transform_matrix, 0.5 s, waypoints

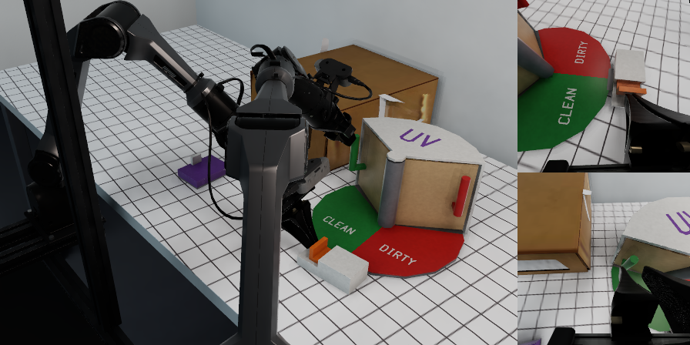R 458 40 146, 68 -7 -73, -8 -100 3, 29. L 290 -63 43, 21 -62 -76, -95 -30 -1, 0. Camera -207 -587 626, 51 68 -53, 80 -60 0
right matrix: 0.731 -0.079 0.678 0.458 -0.040 -0.997 -0.072 0.040 0.681 0.025 -0.731 0.146; gripper: 0.029
left matrix: 0.222 -0.953 0.208 0.290 -0.726 -0.304 -0.617 -0.063 0.651 -0.014 -0.759 0.043; gripper: 0.000

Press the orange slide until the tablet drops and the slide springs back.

right matrix: 0.730 -0.080 0.678 0.458 -0.042 -0.997 -0.072 0.040 0.682 0.024 -0.731 0.146; gripper: 0.030
left matrix: 0.249 -0.939 0.237 0.282 -0.722 -0.344 -0.601 -0.020 0.646 -0.022 -0.763 0.042
